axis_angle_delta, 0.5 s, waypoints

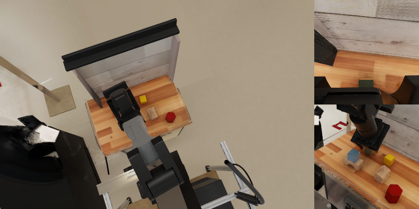R 332 42 20, 61 9 -79, 14 -99 0, 52. Camera 56 1 975, 25 -9 -96, -36 -93 0

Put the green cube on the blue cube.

position: 1.0 0.2 0.2; rotation: 0.17 -0.96 0.24 0.8; gripper: 5.1
